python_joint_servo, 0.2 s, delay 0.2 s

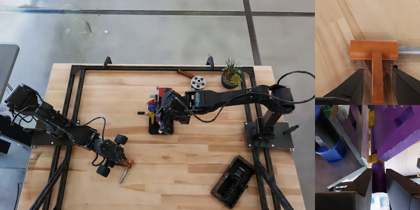R joints -2 102 79 -29 8 -170, 42 14 165, 16 60 -78, -97 25 0, 12. L joints -24 85 22 12 0 1, -132 173 21, -27 -57 -77, -90 43 0, 23. Camera -300 14 1030, 41 1 -91, 1 -100 0
right.servo_j([-0.034, 1.778, 1.385, -0.509, 0.139, -2.972])
right.gripper.move(0.012)
left.servo_j([-0.425, 1.476, 0.392, 0.204, 0.003, 0.012])
left.gripper.move(0.023)

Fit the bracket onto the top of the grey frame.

right.gripper.move(0.000)
left.servo_j([-0.428, 1.516, 0.395, 0.241, -0.002, 0.007])
left.gripper.move(0.024)
